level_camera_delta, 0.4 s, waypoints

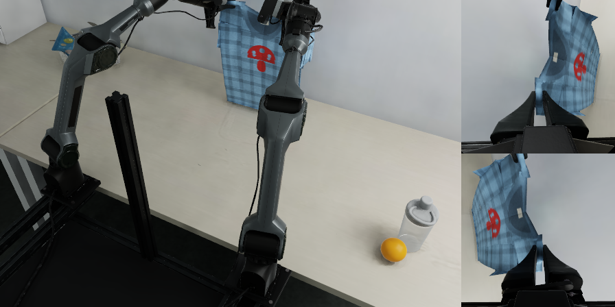R 172 563 1183, 6 41 91, 40 -84 36, 12. L -1 567 1275, 75 43 51, -7 81 -58, 12. Camera 955, 0 67 74, 100 0 0

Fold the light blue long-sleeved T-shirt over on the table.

R484498466494498504488 L480493468499502500488
